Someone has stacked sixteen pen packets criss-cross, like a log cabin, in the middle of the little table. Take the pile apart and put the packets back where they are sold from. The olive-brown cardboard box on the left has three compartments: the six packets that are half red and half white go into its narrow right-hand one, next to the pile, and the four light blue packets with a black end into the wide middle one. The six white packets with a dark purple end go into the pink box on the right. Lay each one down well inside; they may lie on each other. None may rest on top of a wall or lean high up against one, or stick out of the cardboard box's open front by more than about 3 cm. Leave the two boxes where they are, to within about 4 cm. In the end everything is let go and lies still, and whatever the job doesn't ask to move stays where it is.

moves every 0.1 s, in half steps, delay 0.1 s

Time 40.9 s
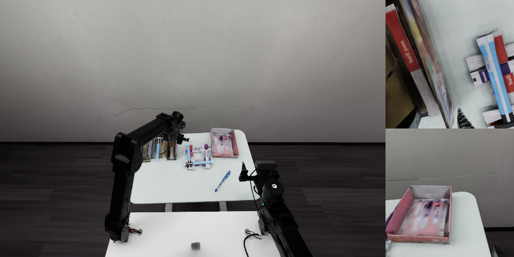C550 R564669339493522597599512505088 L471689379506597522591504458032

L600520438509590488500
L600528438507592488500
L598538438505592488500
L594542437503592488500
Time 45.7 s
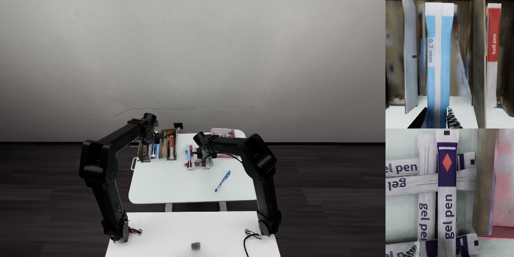C550 R512706370499594533600501500035 L436683378497595532600501508017

R504500496 L494494506
R504500496 L494496504
R504500498 L496498502
hold
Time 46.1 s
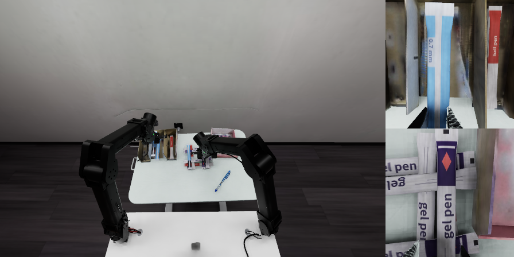C550 R512706369499595533600501500035 L436683379496594533600501509017

hold
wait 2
R502506498
R504512496
R504518498500502502500
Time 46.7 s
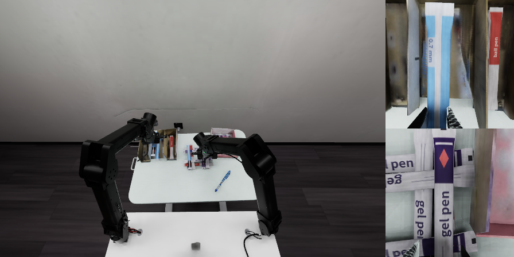C550 R513707368500595532600500500035 L436683379496594533600501509017

R504524500
R500524502
R498522502
R496510504
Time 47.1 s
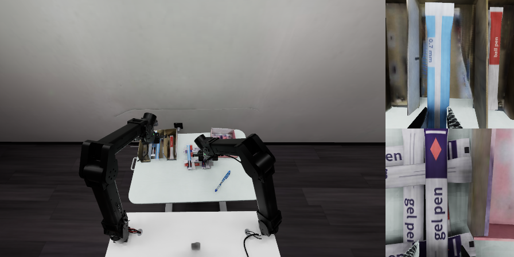C550 R514711368500595532600500499035 L436683379496594533600502509017

R496504502
R496502500
R496502500
R496502502
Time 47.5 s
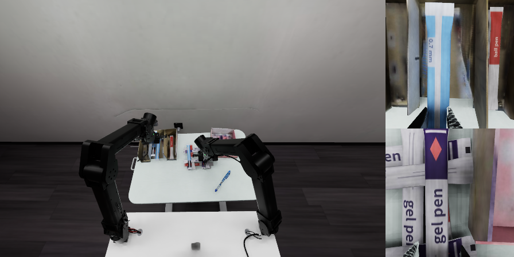C550 R514711368500595532600500499035 L436683379496594533600502509017

R496502502
hold
hold
R498502500500500500475 L500514506498500500490
